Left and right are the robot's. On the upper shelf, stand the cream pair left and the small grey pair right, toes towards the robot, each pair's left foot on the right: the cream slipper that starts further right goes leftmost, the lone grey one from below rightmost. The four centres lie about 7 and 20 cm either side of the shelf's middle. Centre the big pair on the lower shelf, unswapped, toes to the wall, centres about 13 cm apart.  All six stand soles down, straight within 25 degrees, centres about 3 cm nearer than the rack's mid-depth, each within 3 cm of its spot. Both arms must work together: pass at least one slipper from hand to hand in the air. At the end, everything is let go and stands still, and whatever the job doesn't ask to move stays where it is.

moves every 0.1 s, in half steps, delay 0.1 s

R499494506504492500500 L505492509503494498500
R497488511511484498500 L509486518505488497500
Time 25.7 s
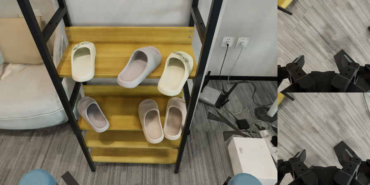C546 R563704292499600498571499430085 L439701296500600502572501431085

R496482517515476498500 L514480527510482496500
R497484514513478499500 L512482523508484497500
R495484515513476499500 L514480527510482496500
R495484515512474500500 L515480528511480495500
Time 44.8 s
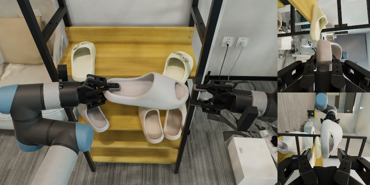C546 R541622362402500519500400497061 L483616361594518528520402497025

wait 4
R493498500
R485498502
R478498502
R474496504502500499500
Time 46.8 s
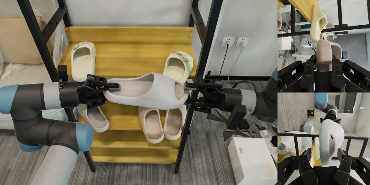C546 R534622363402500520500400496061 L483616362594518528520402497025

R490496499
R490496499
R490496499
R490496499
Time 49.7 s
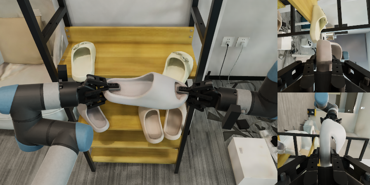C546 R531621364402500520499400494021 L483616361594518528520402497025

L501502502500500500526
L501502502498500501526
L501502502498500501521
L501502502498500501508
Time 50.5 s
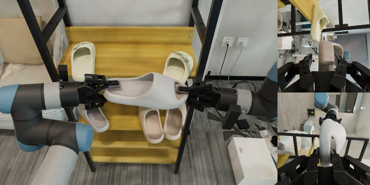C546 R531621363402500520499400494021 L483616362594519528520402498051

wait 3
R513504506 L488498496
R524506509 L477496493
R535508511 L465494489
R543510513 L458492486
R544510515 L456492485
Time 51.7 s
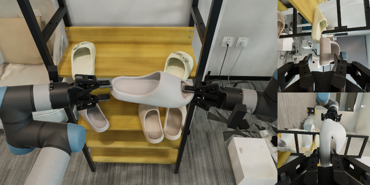C546 R536622366403500524499400495021 L476615361593518532520402498051

R477490524497540499490 L466520525500456493500
R475490520497538499490 L471518525501458494500
R470490521497540499490 L471520525501456494500
R469490522498540501490 L469520526501454494500
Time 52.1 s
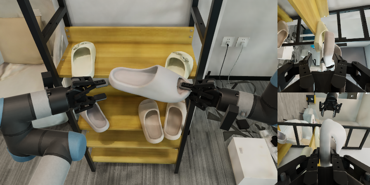C546 R534622369408500538498400496021 L473617364586516548518402501051

R472490520498538501490 L473520524501458494500
R470490521498536501490 L471520525501456494505
R468490520498536501490 L470522528501454494505
R471492518498532501490 L473520524500458496505
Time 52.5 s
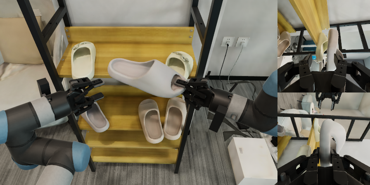C546 R530620372415500552498400497021 L469619367576514563516401503051

R469492519496534498490 L472522527500456496506
R468492520494534494490 L469522526500454496500
R471492518493532493490 L471522525500458496500
R469494519489532490490 L469522526501456494500
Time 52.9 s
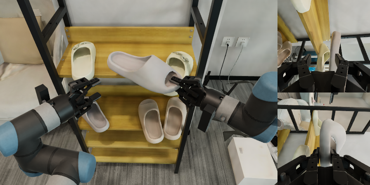C546 R526620374423501564498400499021 L466621371564513576513401506056

R468494520488532488490 L469524526501454494500
R471496518488530488490 L473522524502458496500
R470498521489530490490 L471522525502456496500
R469500522490532492490 L469524526502454496500
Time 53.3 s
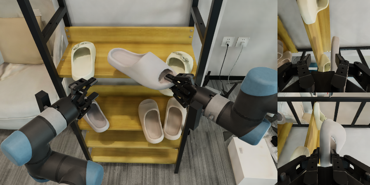C546 R522619377432507573494400504021 L463624374549511586510401507056

R471500522493530493490 L473522524502456496500
R470500523495530496490 L471522525502454496500
R469498522498530497490 L471522525502454496500
R472496520499528498490 L471522522502458496500
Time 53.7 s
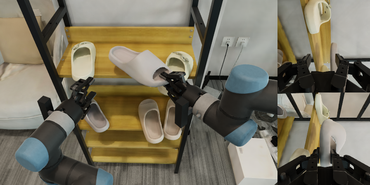C546 R519620380442512581492401509021 L459626377532509594507401507056

R472498520499528498490 L471524522502458496505
R474498519499526498490 L474524523501462497505
R476500517500524500490 L476524522501464497505
R478498514500522500490 L479522520501466497505
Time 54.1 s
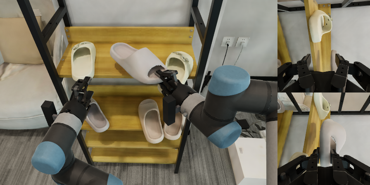C546 R515620382452513587492401511021 L456628380515508599504400507058

R480498513500520500490 L481522519501470497500
R481500512500518500490 L483520518502472499500
R484500512500516500490 L484518517502474499500
R486500511500514500490 L485516514502476499500
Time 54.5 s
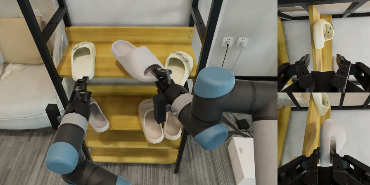C546 R513620384459513590493401511021 L453630383502507600503400507061

R488502512502514499490 L487514513502478499500
R488502512502512499490 L488512512502480499500
R490502511502510499490 L490510511502484499500
R492504510500510500490 L492508510502486499500
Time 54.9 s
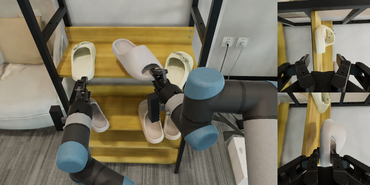C546 R511620385465513593493401512021 L451632384493506600502400507061

R492504510500508500490 L494508509500488500500
R494502509500508500490 L494508509500488500500
R494502509500508500490 L493508507500488500500
R494502509500506500490 L493508507500490500500
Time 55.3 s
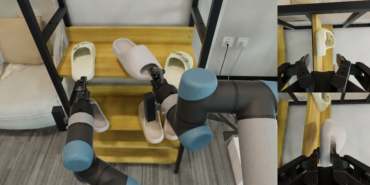C546 R510621386468513594493401512021 L450632385487506599501400506061

R495502508500506500490 L494508506502490499500
R495502508500506500490 L494506506502490499500
R495500508500506500490 L495506508502490499500
R495500508500506500490 L495506508500492500500
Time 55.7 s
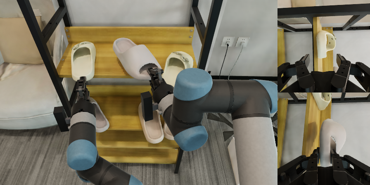C546 R509621387470514595494401512021 L450633386483506598501400506061

R495500508500506500490 L495506508500492500500
R495502508500506500490 L496506505500492500500
R495502508500506500490 L496508505500492500500
R495502508500506500490 L496508505500490500500
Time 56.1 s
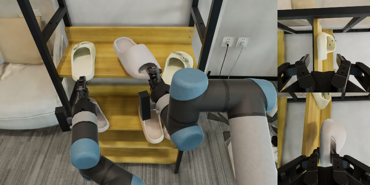C546 R509621387472514595494401512021 L449633386479505598501400506061

R495502508 L494508506502490499500
R497500507 L496506505502492499500
R498500504 L498504504
L499504503
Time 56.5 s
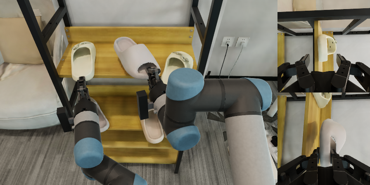C546 R508621388474514596494401512021 L448634387476505597500400505061

hold
hold
hold
hold
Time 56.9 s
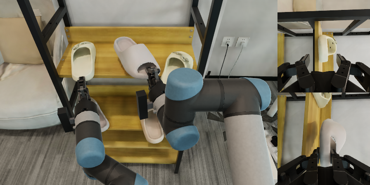C546 R508621388475514596494401512021 L448634387475505597500400505061

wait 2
L497500511
L496500524
L493502535
L490502541
L488504545
L490502537
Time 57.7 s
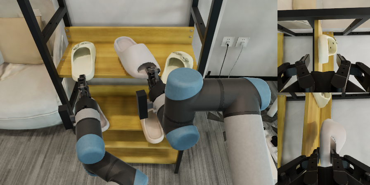C546 R508621388475514596494401512021 L448634391475505597500400505061

L489502535
L489502532
L489502532
L491502531
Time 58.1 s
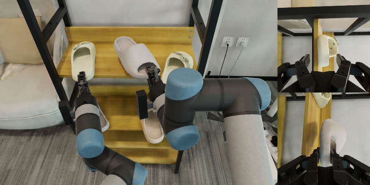C546 R508621388475514596494401512021 L447635395475504597500400505061

L491502531
L492502529
L492502526
L493502523
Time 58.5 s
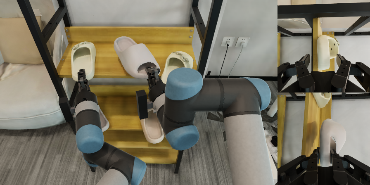C546 R508621388475514596494401512021 L446635399475504597500400505061

L494502518
L495502515498500501460
L496502512498500501460
L496502509498500501460
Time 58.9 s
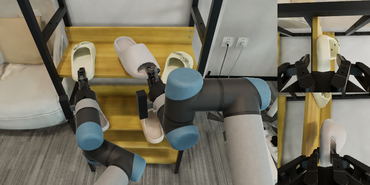C546 R508621388475514596494401512021 L445635401475505597500400505061

L497502507
L498500504500500500460
L497500502500500500463
L498500501500500500473
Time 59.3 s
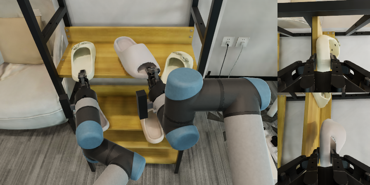C546 R508621388475514596494401512021 L445635402475505597500400505028

L498500501500500500472
L498488501500500500472
L500478500
L500466500
L499468498
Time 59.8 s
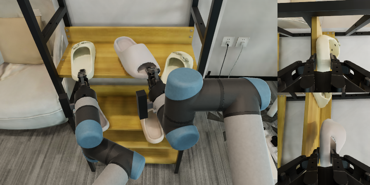C546 R508621388475514596494401512021 L445634402475505597500400505028

L498472497
L500480496
L500486496
L500488496
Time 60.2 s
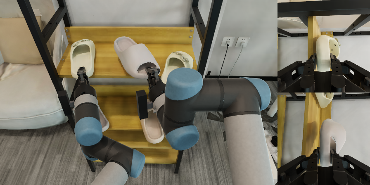C546 R508621388475514596494401512021 L445632402475505597500400506028

L500490496
L500494496
L501496497
hold
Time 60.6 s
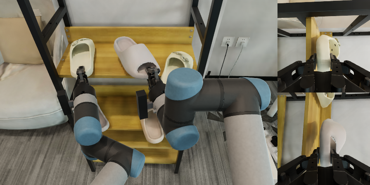C546 R508621388475514596494401512021 L445631402475505597500400505028

hold
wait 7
R495504508502508499490 L502496492503514501490
R490510514503516501490 L503488482507530500490
R488510515503516501490 L503486482507530500490
